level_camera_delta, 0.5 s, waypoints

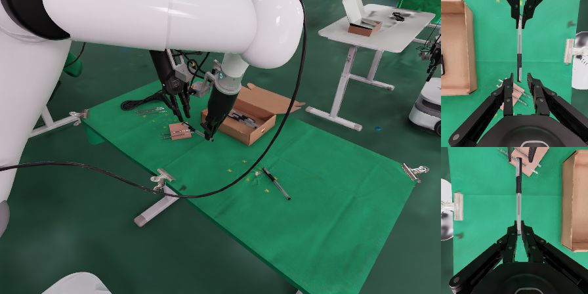R -39 572 756, -24 93 28, 65 -6 75, 8. L -127 544 832, 26 94 -22, -65 0 -76, 27. Camera 663, 0 63 77, 100 0 0

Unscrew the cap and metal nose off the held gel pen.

R500500500500500500492 L499528503500500500501
